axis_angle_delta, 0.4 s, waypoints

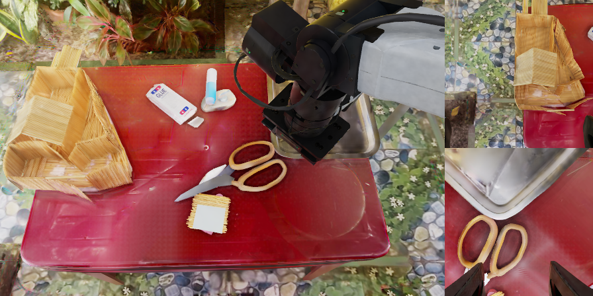R 277 -121 124, 13 -7 -99, -71 -70 -4, 49. L 277 360 318, 47 1 -88, 1 -100 -1, 98. Camera 45 1 568, 45 -1 -89, -2 -100 0

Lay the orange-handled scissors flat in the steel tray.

right position: 0.4 6.4 -5.1; rotation: 0.00 0.15 -0.99 19.9; gripper: 4.8
